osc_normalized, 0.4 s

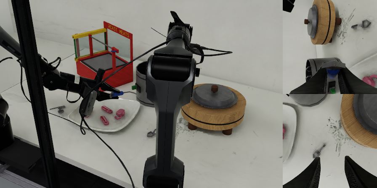R 325 -176 213, 35 19 -92, 32 -94 -7, 34. L 260 11 153, 64 -67 -39, -38 17 -91, 14. Camera -546 -541 711, 76 42 -50, 49 -87 0

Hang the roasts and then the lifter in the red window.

[0.007, -0.013, 0.004, -0.007, -0.003, 0.012, 0.31, 0.159, 0.058, 0.105, -0.235, 0.230, 0.266, 1.00]
